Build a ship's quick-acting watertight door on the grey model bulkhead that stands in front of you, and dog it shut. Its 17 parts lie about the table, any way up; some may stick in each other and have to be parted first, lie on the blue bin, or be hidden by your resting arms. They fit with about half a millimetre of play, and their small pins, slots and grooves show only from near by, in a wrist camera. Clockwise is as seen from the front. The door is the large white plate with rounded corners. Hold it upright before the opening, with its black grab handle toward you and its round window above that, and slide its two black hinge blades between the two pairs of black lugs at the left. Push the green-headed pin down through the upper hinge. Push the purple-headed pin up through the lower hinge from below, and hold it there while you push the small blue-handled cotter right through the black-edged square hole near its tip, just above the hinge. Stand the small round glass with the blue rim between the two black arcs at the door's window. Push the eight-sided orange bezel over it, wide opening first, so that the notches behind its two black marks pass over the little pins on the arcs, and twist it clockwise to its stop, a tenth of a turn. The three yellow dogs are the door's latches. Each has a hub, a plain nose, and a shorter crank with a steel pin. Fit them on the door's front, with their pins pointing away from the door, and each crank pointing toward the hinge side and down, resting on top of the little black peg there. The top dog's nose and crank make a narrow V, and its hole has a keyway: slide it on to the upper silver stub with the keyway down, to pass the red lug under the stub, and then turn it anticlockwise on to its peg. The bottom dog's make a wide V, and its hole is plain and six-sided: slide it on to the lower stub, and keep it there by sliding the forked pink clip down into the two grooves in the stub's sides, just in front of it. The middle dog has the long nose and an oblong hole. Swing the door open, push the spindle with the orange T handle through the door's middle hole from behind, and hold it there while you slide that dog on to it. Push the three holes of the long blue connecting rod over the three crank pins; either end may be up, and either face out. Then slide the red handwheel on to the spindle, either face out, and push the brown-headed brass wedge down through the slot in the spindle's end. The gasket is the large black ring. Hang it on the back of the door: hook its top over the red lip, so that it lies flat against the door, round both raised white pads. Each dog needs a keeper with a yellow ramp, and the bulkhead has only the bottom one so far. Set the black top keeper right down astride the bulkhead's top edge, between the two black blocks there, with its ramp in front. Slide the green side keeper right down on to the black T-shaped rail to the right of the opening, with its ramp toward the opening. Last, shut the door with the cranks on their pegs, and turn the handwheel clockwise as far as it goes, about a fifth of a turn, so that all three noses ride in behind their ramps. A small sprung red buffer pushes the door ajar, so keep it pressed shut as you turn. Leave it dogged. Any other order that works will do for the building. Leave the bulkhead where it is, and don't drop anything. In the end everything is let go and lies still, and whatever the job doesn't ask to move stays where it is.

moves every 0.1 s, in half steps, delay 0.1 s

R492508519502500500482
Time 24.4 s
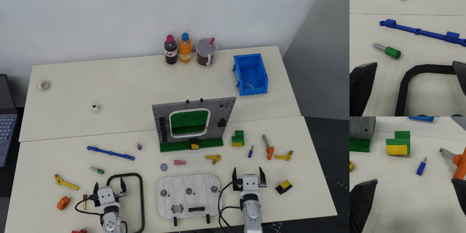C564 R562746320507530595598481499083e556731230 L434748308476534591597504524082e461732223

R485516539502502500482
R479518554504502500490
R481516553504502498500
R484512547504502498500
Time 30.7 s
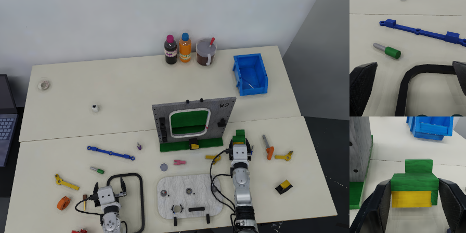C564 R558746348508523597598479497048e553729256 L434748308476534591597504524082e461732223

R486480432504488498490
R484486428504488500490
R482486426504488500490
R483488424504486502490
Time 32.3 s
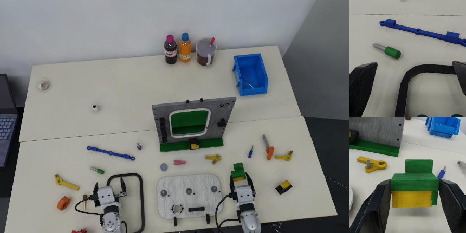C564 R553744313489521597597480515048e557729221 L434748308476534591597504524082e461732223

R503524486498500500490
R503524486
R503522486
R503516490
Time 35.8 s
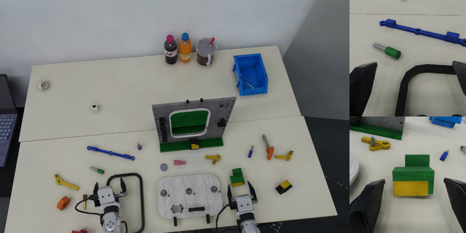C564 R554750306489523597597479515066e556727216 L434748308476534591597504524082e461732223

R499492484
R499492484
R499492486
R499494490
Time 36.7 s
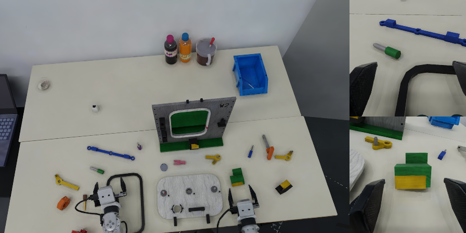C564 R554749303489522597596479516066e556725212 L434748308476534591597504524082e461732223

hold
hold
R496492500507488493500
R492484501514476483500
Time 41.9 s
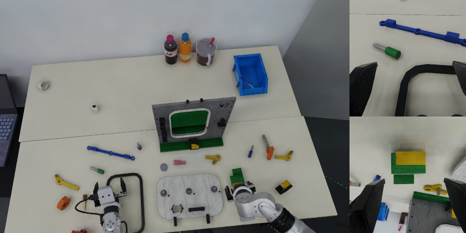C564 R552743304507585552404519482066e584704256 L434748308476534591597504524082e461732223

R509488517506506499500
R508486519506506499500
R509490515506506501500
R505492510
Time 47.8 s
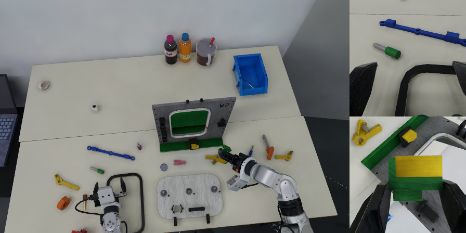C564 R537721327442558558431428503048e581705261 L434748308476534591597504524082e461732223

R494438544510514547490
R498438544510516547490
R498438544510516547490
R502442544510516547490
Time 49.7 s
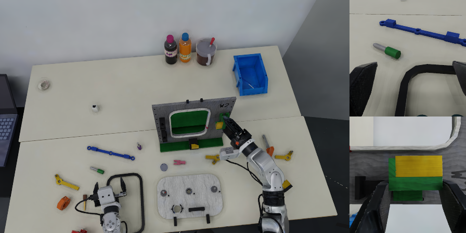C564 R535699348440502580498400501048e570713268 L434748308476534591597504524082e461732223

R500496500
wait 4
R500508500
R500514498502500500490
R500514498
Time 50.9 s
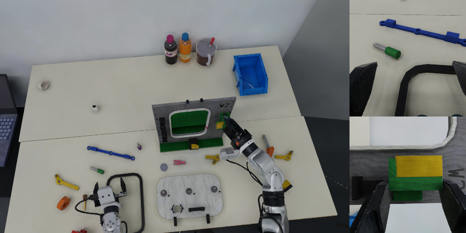C564 R535699348440499580500400498048e570714267 L434748308476534591597504524082e461732223

R498510500
R500510500
R500506500
hold
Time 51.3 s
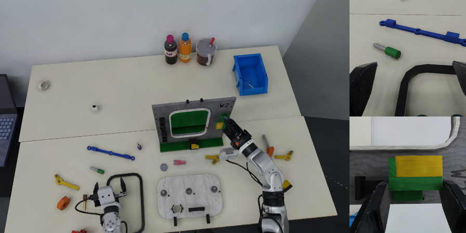C564 R535700348440500580499400499048e570714267 L434748308476534591597504524082e461732223

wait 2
R500506500
R500510500
R500514500
R500514502
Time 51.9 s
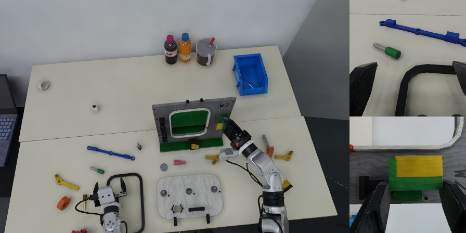C564 R535701348440500580499400499048e570714267 L434748308476534591597504524082e461732223

R500508502
R500504500
hold
hold
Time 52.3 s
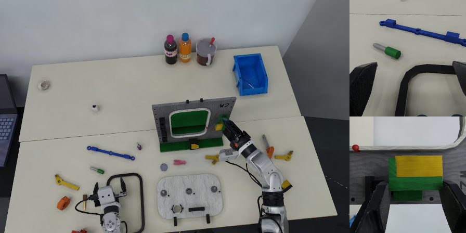C564 R535703348440501580499400500048e570714267 L434748308476534591597504524082e461732223

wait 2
R500504500
R500510500
R500510500
R500514502
R500516502
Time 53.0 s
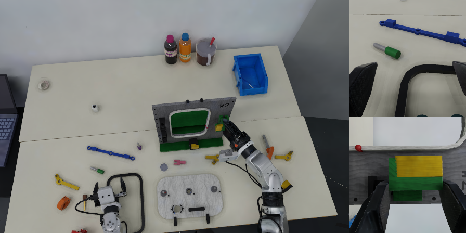C564 R535704348440500580499400499048e570715267 L434748308476534591597504524082e461732223

R500514500
R500512500
R500508500
R502506500
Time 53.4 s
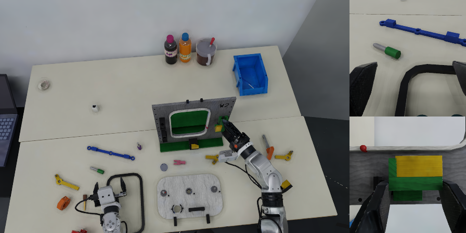C564 R535705347440500580499400499048e570715266 L434748308476534591597504524082e461732223

R502504500
hold
hold
hold
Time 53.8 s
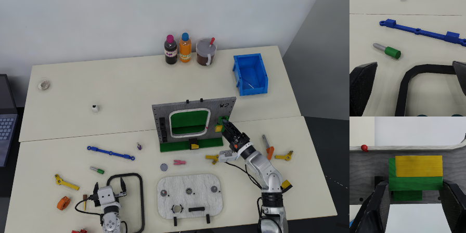C564 R535706347440500580499400499048e570715266 L434748308476534591597504524082e461732223

R500508502
R500514502
R500518502
R498512500
R498508500
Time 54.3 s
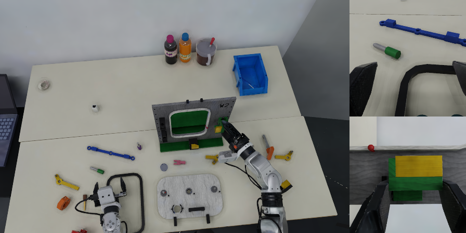C564 R535708348440501580499400500048e569715266 L434748308476534591597504524082e461732223

hold
hold
hold
hold
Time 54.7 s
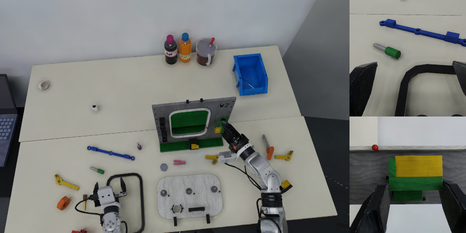C564 R535709348440501580498400500048e569715266 L434748308476534591597504524082e461732223

R500504500
R500510500
R500510500
R500506500
hold
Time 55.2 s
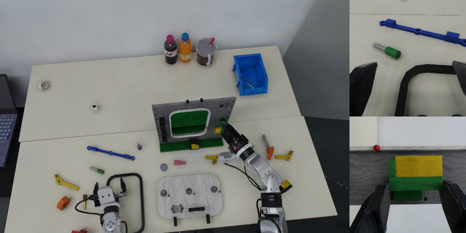C564 R535710348440500580499400499048e569716266 L434748308476534591597504524082e461732223

hold
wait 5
R500502500500500500516
R500500500500500500516
R500500500500500500512
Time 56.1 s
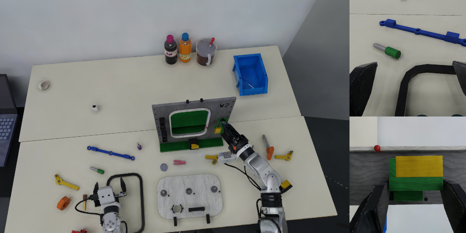C564 R535710347440500580499400499056e569716266 L434748308476534591597504524082e461732223

R502496500
R509496489
R516496479
R518490476
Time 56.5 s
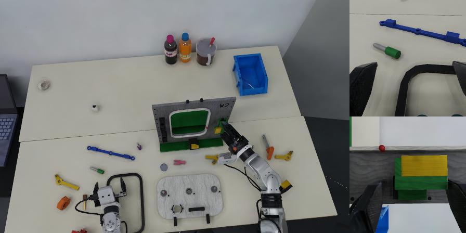C564 R536711346440501580499400500063e570716265 L434748308476534591597504524082e461732223

R513488485
R511486489
R511488487
R511490485
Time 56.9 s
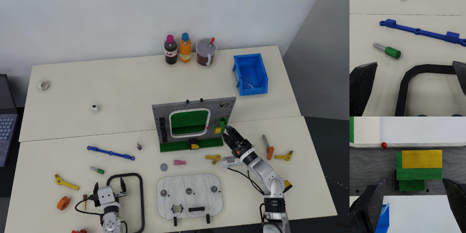C564 R538711344440501580499400500063e571717262 L434748308476534591597504524082e461732223

R511490485
R511490487
R511490487
R507490493
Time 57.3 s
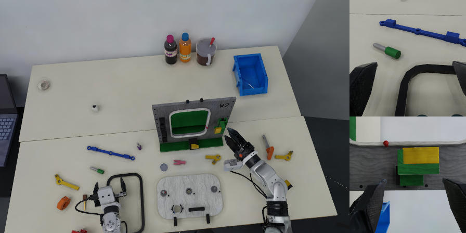C564 R540711341440501580499400500063e573717260 L434748308476534591597504524082e461732223

R504490496
R504490498
R504490498
R504492498
R502492498
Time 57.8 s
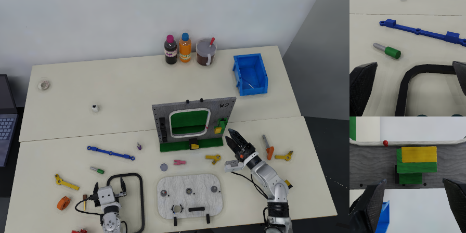C564 R540711341440500580499400500063e573717259 L434748308476534591597504524082e461732223

R502494500
hold
hold
hold
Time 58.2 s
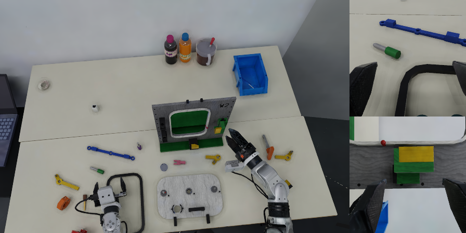C564 R540710341440500580499400499063e574717259 L434748308476534591597504524082e461732223

R513500485500500500465 L501482490498504498500
R525500468500500500465 L502462478498508498500
R528498460502500500478 L503440470498512496500
R523492462502498500495 L501428468500514496500
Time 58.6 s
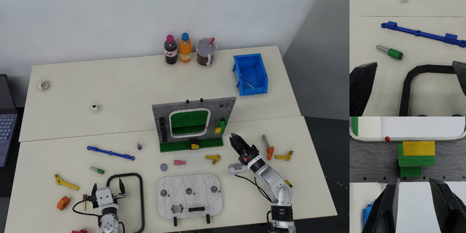C564 R544711337440501580499400500031e575717256 L434744306478535591598505521082e459732221

R517492471 L500438474500512496500
R498502480488500501500 L500438472501512494500
R479514486474500500500 L499434470501514494500
R481514490476502500500 L498446476500510496500
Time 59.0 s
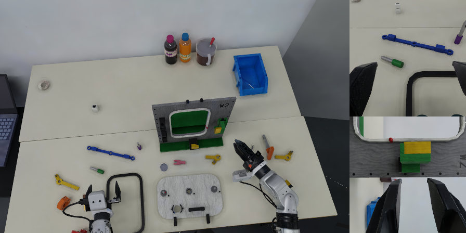C564 R545711333440504580498400504028e578717251 L434732302486534593599503514082e454729219

R477520492472502500500 L498446474500510496500
R473526492466502501500 L498438472500512496500
R475524492470502501500 L498442474500510498500
R471526491466502501500 L498446472500510496500
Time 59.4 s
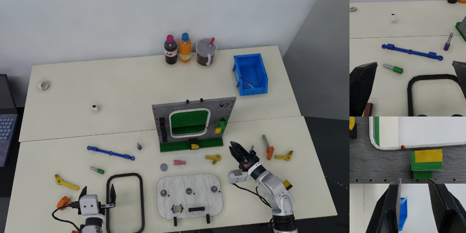C564 R541714331441520578498403523028e577718251 L433719297495533594600502505082e447726220

R469530491462504499500 L499446470499510494500e456468498
R463532489456504498500 L496462478498506496500e463468489
R463534487454504500500 L499482488
R463536487452504500500 L494502495499498494500
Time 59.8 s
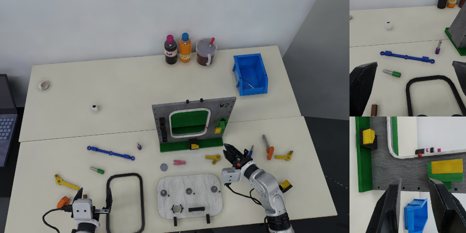C564 R537718330443536574498409542028e576718253 L434712294500533594600501500082e442722220

R463538487452504498500 L494500497
R463538487452504498500 L492500497e492486477
R465540485452504498500 L492500497e490482473
R463540485450504498500 L496498502
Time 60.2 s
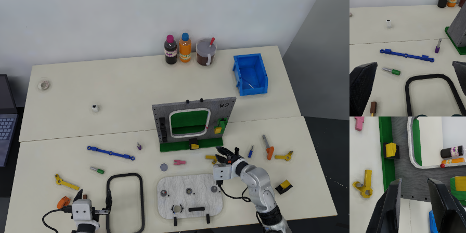C564 R530723327445557561498426568028e572717261 L433713293500535594600500501082e441721219

R465540485450504498500 L500498504
R465540487452506498500
R469542485450506496500 L496502498
R467540485452506496500 Le496486480
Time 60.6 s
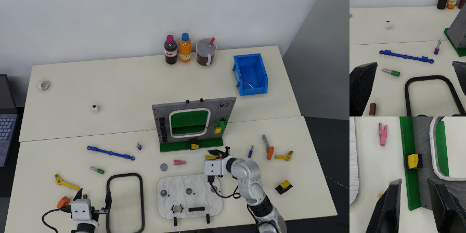C564 R524728325446571546499445584028e568716267 L434712294500534594600499500082e441720217

R467540487452506496500 Le496486482
R467540487452506496500e476468540
R469538487450506496500e478462542
R467540483450506496500
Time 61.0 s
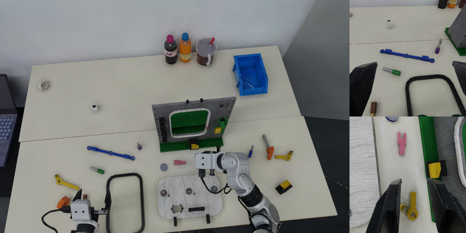C564 R518733323448581526501470595028e562712274 L433712294500534594600499500082e440719215

R465542483450506496500
R470540497462504497500
R479536512476502496500e470476525
R484530517486500497500e478476518 Le495488488
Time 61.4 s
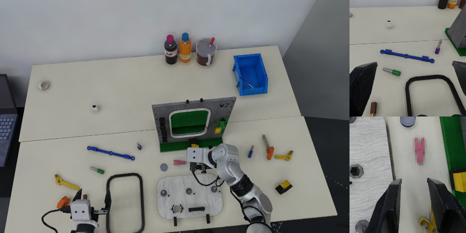C564 R512739321449586506504495600028e557707280 L433712293500534594600499501082e440718215

R488522517494500497500 Le495488486
R488520517
R488514517
R490510517
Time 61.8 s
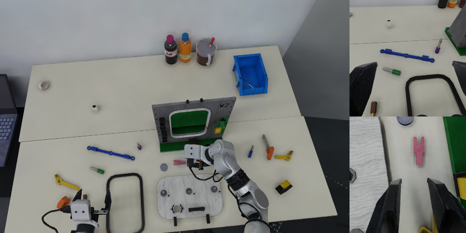C564 R511743324450586501504501600028e554705282 L433713293500534594600499500082e439717213

R493510515
R491508515
R490508517
R493504511e491484509
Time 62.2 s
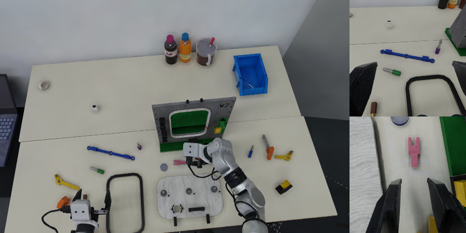C564 R510745326449586501504501600028e551704283 L433712293500534594600499501082e439717213

R495502508e497486506 Le497490490
R498498504 Le497490490
R496498502
R496496504
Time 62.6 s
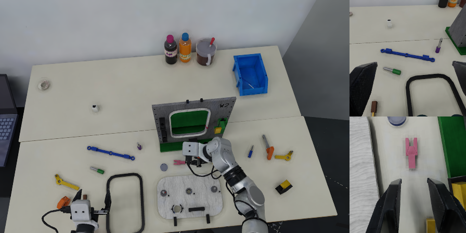C564 R509746326450586501504501600028e551703284 L433713293500534594600499501082e439716212

R498496504
R498498504
hold
hold
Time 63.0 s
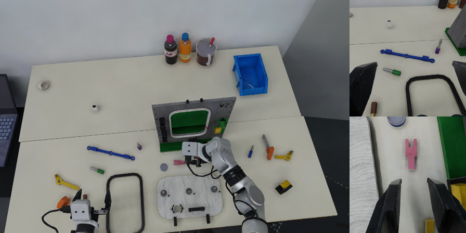C564 R509745327450586502504500600028e550703284 L433712293500534594600499501082e439716212

hold
hold
R490518499
R484532499
R486532499
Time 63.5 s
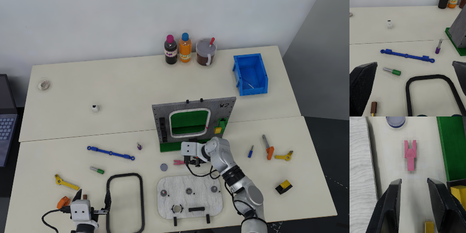C564 R507747327450586502503499600028e549703284 L433713293500534594600499501082e439716212

R494532499
R494530497
R492530495496500500500
R496526498
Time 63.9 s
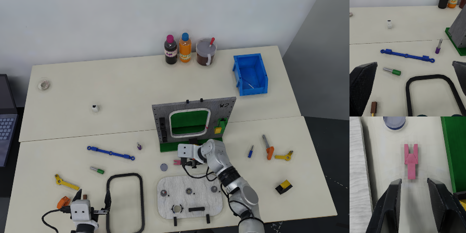C564 R505752327450586502503500600028e546704284 L433713293500534594600499501082e439716212

R496524498
R496514500
R496514500
R494514499
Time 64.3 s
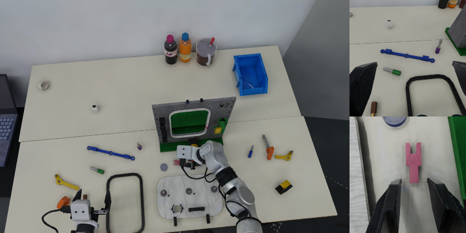C564 R505755327450587501504501600028e544705284 L433713293500534594600499501082e439716212

R494512499
R496508500
hold
hold
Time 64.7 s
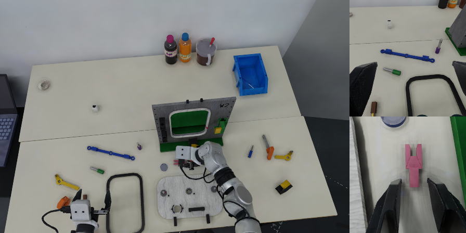C564 R504756327450587501504501600028e542705284 L433713293500534594600499501082e439716212

hold
hold
R500500498500500500473
R500500500500500500473
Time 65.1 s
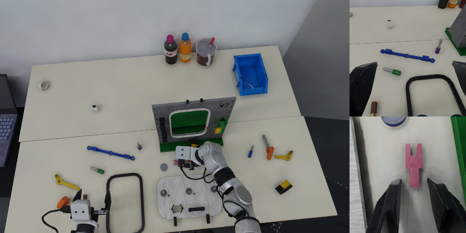C564 R504756327450587501504501600021e542705284 L433713293500534594600499501082e439716212

R500500500500500500487
R502502498500500498493
R500500498500500500493
R500500500500500500493
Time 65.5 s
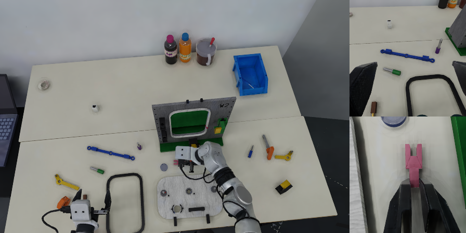C564 R503756327450587501503500600009e542705284 L433713293500534594600499501082e439716212

R504502500
R504502500
hold
hold
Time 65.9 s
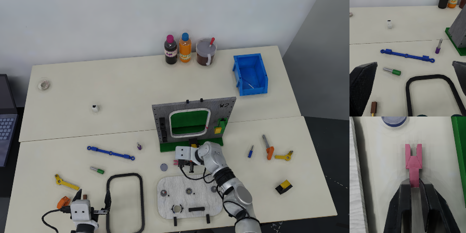C564 R504756327450587501503500600009e543705284 L433713293500534594600499501082e439716212

R500482500
R500464498
R506452497
R512450497500502502493
R539460493502506504493
